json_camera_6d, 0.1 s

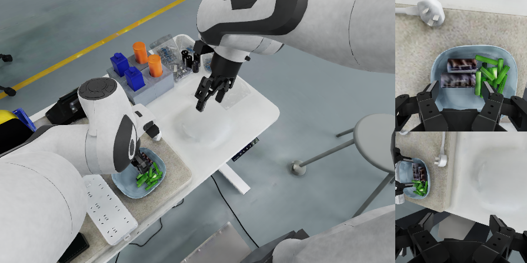R 34 -79 718, -29 73 62, 62 -35 70, 85. L -183 89 742, 0 52 86, 69 62 -37, 65. Camera 781, 1 -50 -86
{"right": {"position": [0.034, -0.079, 0.718], "rotation": [-0.728, -0.590, 0.348, 0.620, -0.352, 0.701], "gripper": 0.085}, "left": {"position": [-0.183, 0.089, 0.742], "rotation": [0.720, -0.592, 0.362, 0.694, 0.618, -0.370], "gripper": 0.065}}

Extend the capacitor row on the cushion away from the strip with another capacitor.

{"right": {"position": [0.034, -0.078, 0.718], "rotation": [-0.728, -0.590, 0.348, 0.620, -0.353, 0.701], "gripper": 0.085}, "left": {"position": [-0.183, 0.090, 0.751], "rotation": [0.715, -0.605, 0.351, 0.699, 0.616, -0.363], "gripper": 0.065}}
